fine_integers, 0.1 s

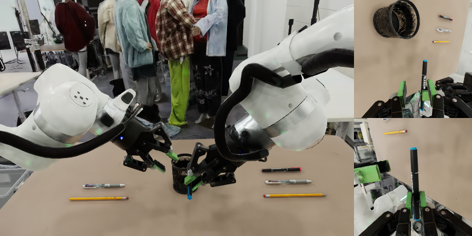R 348 -49 151, -1 74 -67, 0 -67 -74, 10. L 395 12 177, 12 -67 -74, 12 -73 68, 35. Camera -140 -56 555, 90 6 -43, 4 -100 -6
34806,-4871,15148,-23037,-38,118,1020,39488,1240,17667,23922,1956,842,3539

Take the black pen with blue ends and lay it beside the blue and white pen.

34822,-4888,15130,-23030,-38,127,0,39680,701,17766,23473,1079,453,3568
